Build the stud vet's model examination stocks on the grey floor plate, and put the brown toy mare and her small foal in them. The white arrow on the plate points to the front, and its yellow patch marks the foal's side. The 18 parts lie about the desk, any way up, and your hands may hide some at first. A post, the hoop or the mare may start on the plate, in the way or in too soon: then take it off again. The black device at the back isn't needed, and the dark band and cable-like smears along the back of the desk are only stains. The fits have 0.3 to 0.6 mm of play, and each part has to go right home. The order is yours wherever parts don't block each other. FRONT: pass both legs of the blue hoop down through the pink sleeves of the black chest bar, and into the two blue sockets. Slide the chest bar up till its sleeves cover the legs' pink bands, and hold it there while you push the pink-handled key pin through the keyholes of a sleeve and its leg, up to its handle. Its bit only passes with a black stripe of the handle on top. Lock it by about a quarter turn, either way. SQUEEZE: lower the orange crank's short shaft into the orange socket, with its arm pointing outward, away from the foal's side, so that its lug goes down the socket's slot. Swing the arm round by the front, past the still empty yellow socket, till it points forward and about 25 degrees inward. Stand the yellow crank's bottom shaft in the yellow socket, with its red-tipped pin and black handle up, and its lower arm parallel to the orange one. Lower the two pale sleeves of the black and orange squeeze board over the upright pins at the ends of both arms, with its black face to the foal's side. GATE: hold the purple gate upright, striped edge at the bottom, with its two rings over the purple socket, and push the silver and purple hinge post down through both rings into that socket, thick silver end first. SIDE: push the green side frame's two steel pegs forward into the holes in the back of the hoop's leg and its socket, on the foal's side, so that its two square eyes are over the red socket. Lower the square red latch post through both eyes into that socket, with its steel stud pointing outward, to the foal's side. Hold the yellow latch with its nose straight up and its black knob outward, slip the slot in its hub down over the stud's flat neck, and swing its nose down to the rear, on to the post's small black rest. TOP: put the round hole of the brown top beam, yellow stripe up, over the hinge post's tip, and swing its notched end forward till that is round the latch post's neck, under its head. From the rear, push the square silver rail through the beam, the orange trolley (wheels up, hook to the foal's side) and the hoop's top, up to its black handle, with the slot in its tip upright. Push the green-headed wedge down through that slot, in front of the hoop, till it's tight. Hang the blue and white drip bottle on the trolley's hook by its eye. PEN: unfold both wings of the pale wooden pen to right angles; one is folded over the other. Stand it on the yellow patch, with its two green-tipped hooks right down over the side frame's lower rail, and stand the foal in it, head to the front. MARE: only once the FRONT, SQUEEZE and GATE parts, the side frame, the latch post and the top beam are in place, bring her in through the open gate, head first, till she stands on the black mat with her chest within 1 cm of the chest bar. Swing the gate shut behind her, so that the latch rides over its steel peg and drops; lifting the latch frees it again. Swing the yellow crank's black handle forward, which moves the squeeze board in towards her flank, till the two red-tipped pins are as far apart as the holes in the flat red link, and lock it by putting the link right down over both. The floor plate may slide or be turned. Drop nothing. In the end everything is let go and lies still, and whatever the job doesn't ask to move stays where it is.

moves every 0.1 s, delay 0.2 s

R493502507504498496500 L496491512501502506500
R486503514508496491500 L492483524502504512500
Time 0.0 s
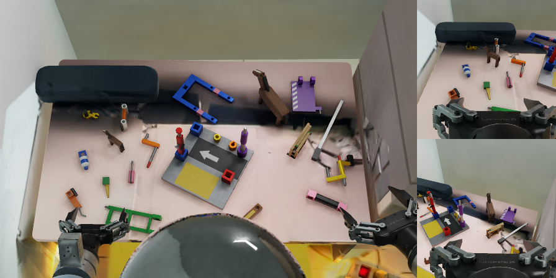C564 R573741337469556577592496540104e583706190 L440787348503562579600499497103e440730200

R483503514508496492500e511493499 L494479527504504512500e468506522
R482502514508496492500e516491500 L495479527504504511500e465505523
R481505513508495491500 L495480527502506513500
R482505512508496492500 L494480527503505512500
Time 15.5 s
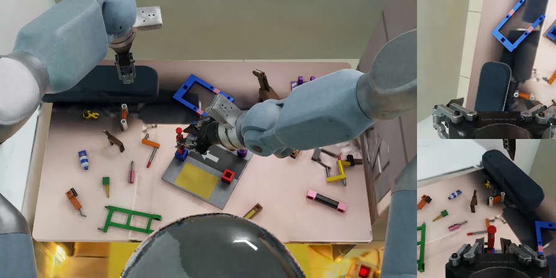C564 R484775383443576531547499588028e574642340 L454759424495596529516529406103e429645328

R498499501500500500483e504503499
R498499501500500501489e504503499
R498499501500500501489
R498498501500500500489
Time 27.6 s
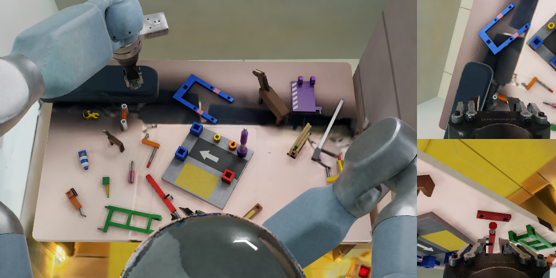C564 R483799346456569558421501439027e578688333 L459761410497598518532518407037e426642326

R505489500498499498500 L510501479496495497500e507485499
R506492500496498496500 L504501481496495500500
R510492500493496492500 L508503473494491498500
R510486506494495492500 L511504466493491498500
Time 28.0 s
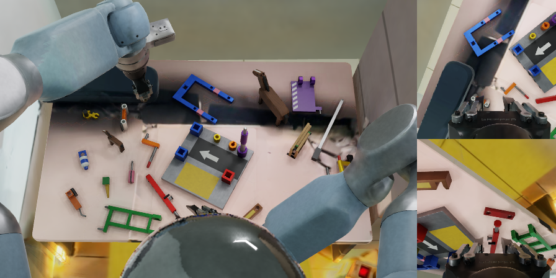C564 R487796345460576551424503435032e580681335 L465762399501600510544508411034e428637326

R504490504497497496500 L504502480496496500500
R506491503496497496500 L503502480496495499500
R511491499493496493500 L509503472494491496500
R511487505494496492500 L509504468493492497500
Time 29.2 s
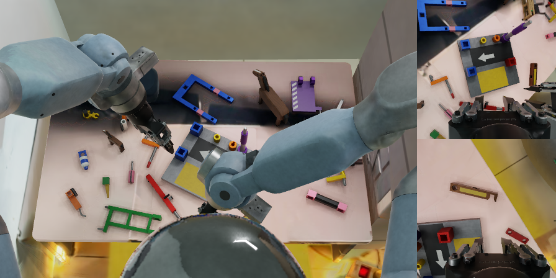C564 R502789346490599512445504416032e576652340 L479765368535593488571465439034e421631322

R534500508493495491500e478470503 L506504479493490488500
R539498513497497493500 L507503482494492490500e493503498
R541500507497498494500 L508501484495493491500e499500500
R523499504498500497500e492483499 L500502490497496496500
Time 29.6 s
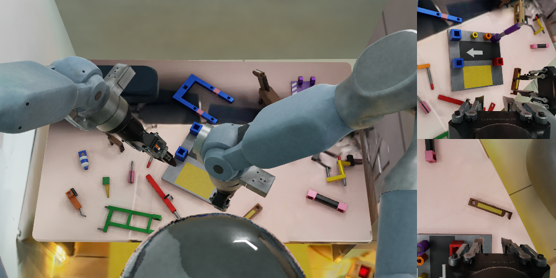C564 R515789349504600501453503412032e569644341 L482765361554583486571447454034e414633320

R523500503499500498500e490480499 L501502490497495495500
R531499506 L505501488496493492500
R541500504498499497500 L505503483494493491500e493508499
R524500501e496487498 L504502490496496494500e503502502
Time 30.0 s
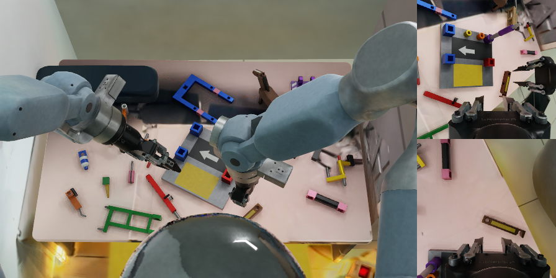C564 R526789351507600499455503411032e568638340 L483766357562578488569439462034e413634319

R522501503e491486499 L499503495
R531501505499499498500
R541502503498499497500
R524501504
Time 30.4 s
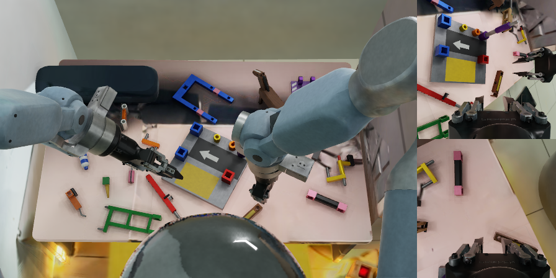C564 R538790352510599497456501410032e569634340 L484766354566574488567434467034e412635319

R523502503499500499500e496494499 Le509496503
R529503504499499498500e495494500 Le510495503
R537504506499499496500
R523503503
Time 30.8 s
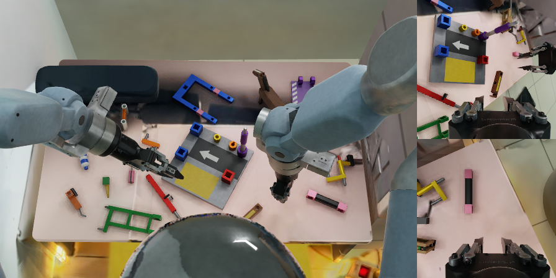C564 R551791354513599495458501409032e571633339 L485766354566574488567434467034e413634320

R519502502
R518503501499500499500
R519503502e498499500
R514502502e497499501
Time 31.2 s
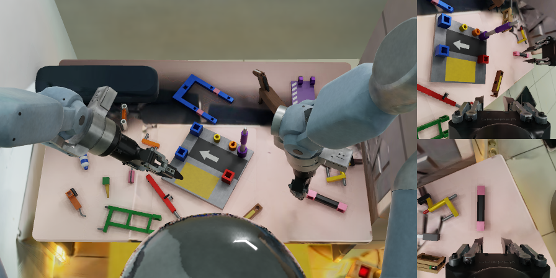C564 R558792355514599494458501409032e572633339 L485766354566574488567434467034e414634320

R512501501
R509500502499500499500
R508501501
R508501502 Le505498501
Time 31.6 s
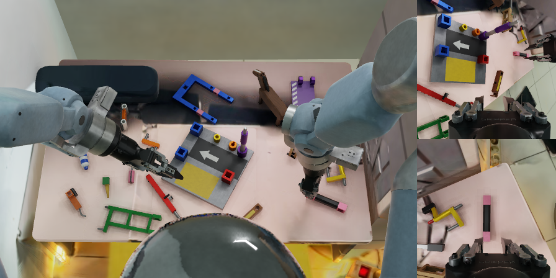C564 R563792356515599493458500409032e571633339 L485766354566574488567434467034e415634320

R507502499 Le505498501
R507502500
R506501499
R504501500
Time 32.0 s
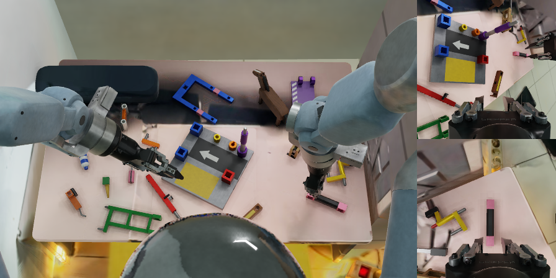C564 R565793357515599493459500409032e572633339 L485766354566574487567434467034e415633321

R502501499
hold
hold
hold
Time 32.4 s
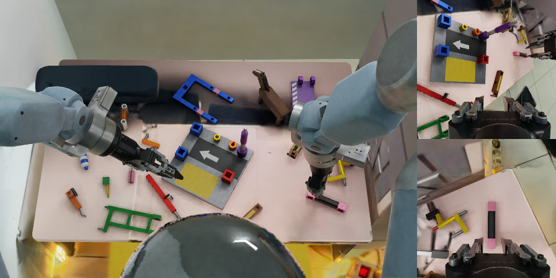C564 R566793356515599493458500409032e572634339 L485766354566574487567434467034e415633321

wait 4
R502509500
R502516499
R502515499
R501512501
R501510502
R500509501
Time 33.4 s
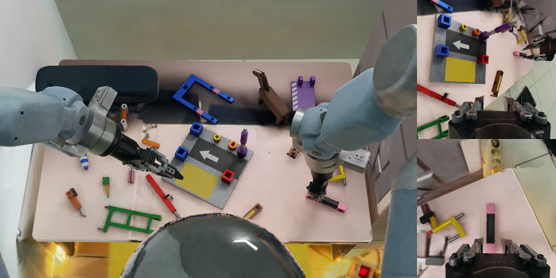C564 R567799356516599492458500409032e572638340 L485766354566574487567434467034e415633321

R499507502
R498504502
R498503502
R498505502
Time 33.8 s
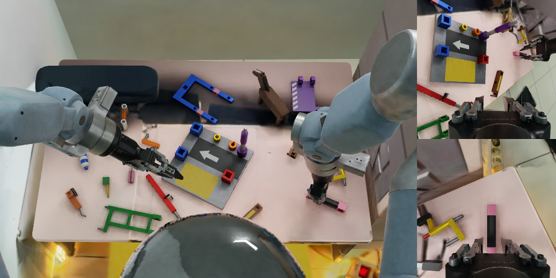C564 R568802355516598492458500409032e572641340 L485766354566574487567434467034e415633321

R498506502
R498505502
R498503502
R498501502500499500468
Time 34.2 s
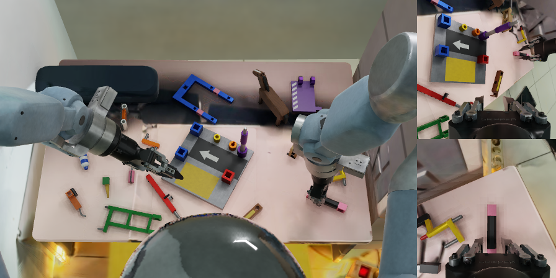C564 R568804355516598492458500409032e572642340 L485766354566574487567434467034e415633321

R498500502500499500468
R497500502500500500479
R498500501500500500485
R498500501500500500485
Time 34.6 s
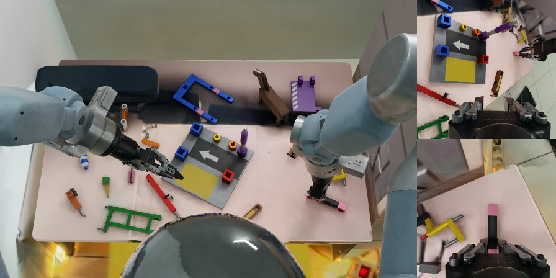C564 R568804356516598493458500409016e572643341 L485766354566574487567434467034e415633321

R498500501500500500485
R498500501
R498500501
R498500501
R498500501
R498500501
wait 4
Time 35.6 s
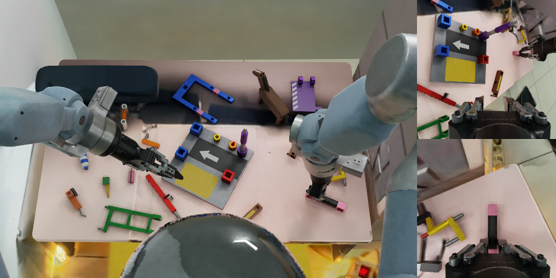C564 R568804356516598493458500409016e572641340 L485766354566574487567434467034e415633321

R499485499
R498470499501499500490
R487471501505493502490
R477480499508488503490
R468486493508486504490
R464488495509485504490
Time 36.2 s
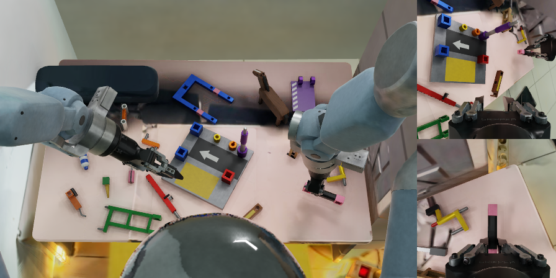C564 R562795356514599500467505406016e572634339 L485766354566574487567434467034e415633321

R478493495506490502490
R478493495506490503490e504497498
R471491499509487503490e505497498
R477493496505491503490
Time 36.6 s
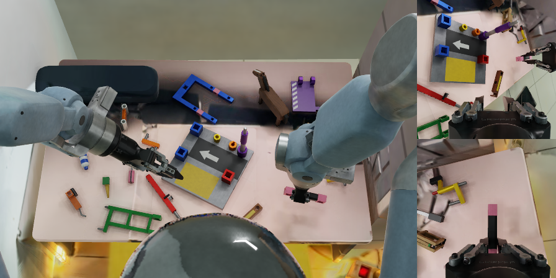C564 R551791355508599514483515402016e570630338 L485766354566574487567434467034e415633321

R477493495505490503490
R471491500509487503490
R478494495506491503490
R478493495506490503490e505503500
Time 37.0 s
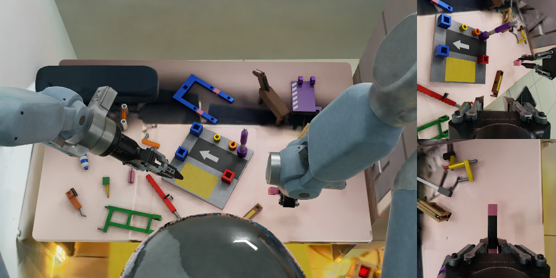C564 R540788355500597525499525403016e570630338 L485766354566574487567434467034e415633321

R472491498509487503490e504506501
R477495495505491503490
R478495495505490503490
R471491499509487503490
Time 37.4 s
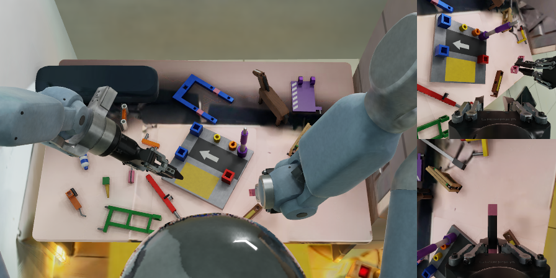C564 R529785353490593534513535407016e569631339 L485766354566574487567434467034e415633321

R480495495506491502490e504508501
R478495494506490502490e507510501
R472492498508488504490
R478494496505491503490
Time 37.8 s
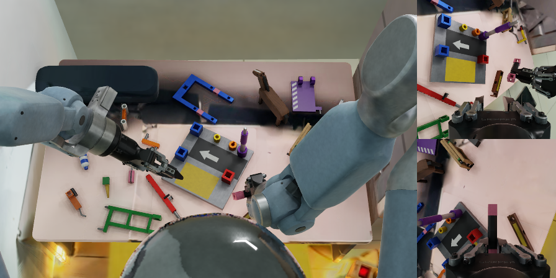C564 R519782353480589542526546415016e567633339 L485766354566574487567434467034e415633321

R479494497506491502490
R470491498509486503490e498511503
R479495496506490502490e506511501
R480495497506492503490
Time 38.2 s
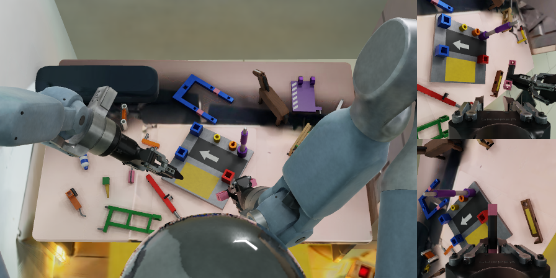C564 R509779351469583546537555425016e566636340 L485766354566574487567434467034e415633321

R470491498509487504490
R479494497505491502490
R484496498505492502490e501507501
R480494499507490503490e502509501
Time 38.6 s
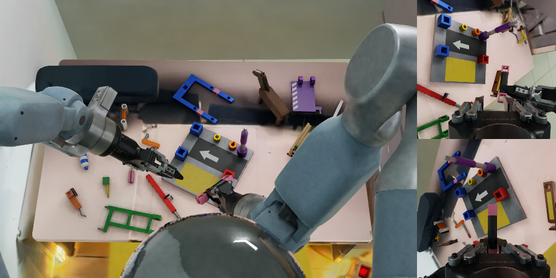C564 R499777350460578548543562435016e564639341 L485766354566574487567434467034e415633321

R480494499506491503490
R488496501504495501490
R491497501504496501490
R490497500504495501490e504506500
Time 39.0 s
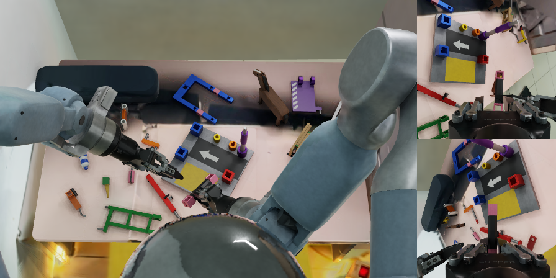C564 R492775349451573548548569445016e563642342 L485766354566574487567434467034e415633321

R491497500503495501490e507506500
R492497502502497501490
R494497502503497501490
R494498500503497501490
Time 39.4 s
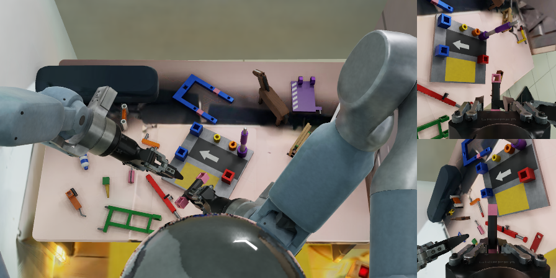C564 R488774349447570548550572451016e563643342 L485766354566574487567434467034e415633321

R495499500502498501490
R495498501502497500490e506504500
R495498501502497500490e507504499
R498498502
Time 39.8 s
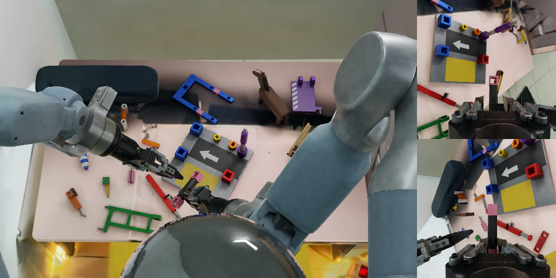C564 R485773348444568548552574456016e562644342 L485766354566574487567434467034e415633321

hold
hold
hold
hold
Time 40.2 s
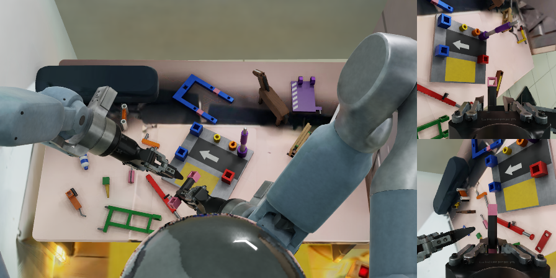C564 R484773348443567548551574457016e564645342 L485766354566574488567434467034e416634321

L504506497
L507511495
L509512493
L509509496
L508507498
L507506499
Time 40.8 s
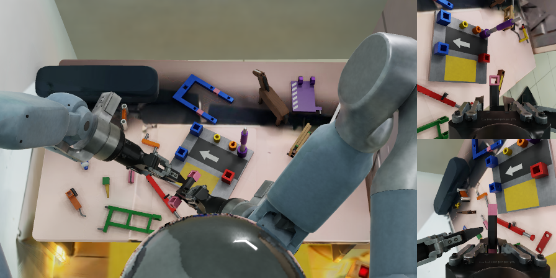C564 R484772348443567548551574457016e564645342 L487770353566574487567434467034e416636322

L505504500
L505504500e496506500
L506504501e495507500
L506505500
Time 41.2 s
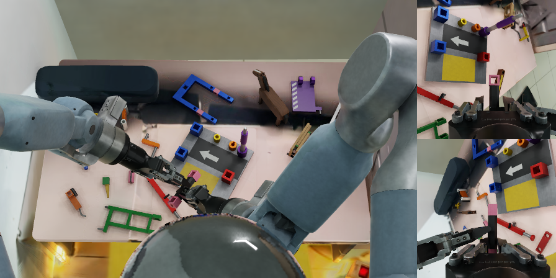C564 R484772349443567548551574457016e564645342 L489772352566574487567434467034e417638322

L505505500
L503503500
L503500500
L502500501501499500465
